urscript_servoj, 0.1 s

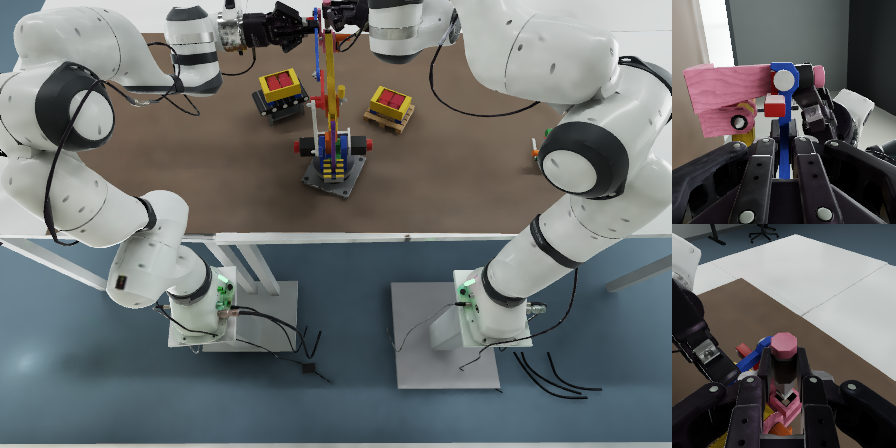R joints 36 -2 7 -112 104 176 -105, 556 38 372, 61 71 -35, 75 -66 -2, 23. L joints -103 -12 85 -126 -92 109 40, 522 78 349, 4 -100 3, -7 3 100, 10. Camera -294 6 982, 42 2 -91, 1 -100 -2
servoj([0.6298, -0.0338, 0.1222, -1.9596, 1.8166, 3.0650, -1.8292]) # right
rq_move(190) # right
servoj([-1.8019, -0.2122, 1.4896, -2.1912, -1.6046, 1.8985, 0.6929]) # left
rq_move(227) # left

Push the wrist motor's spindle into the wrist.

servoj([0.6293, -0.0225, 0.1216, -1.9544, 1.8030, 3.0652, -1.8139]) # right
rq_move(255) # right
rq_move(255) # left
